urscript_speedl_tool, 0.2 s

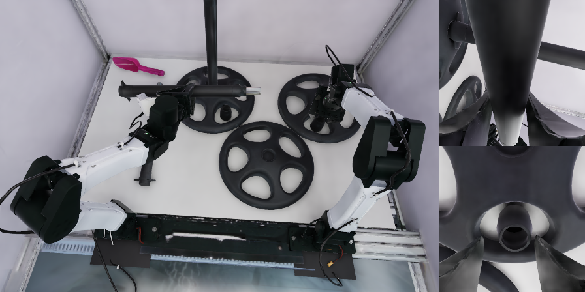R 380 755 515, 16 88 45, 94 0 -33, 57. L -91 605 505, 9 23 97, -5 -97 24, 37. Camera 825, 0 89 46, 100 0 0

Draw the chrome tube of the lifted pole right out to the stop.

speedl(in_tool([0.003, -0.082, -0.106, 0.23, 0.17, 0.40]), a=5) # right
rq_move(91) # right
speedl(in_tool([0.000, 0.000, 0.000, 0.00, 0.00, 0.00]), a=5) # left
rq_move(255) # left
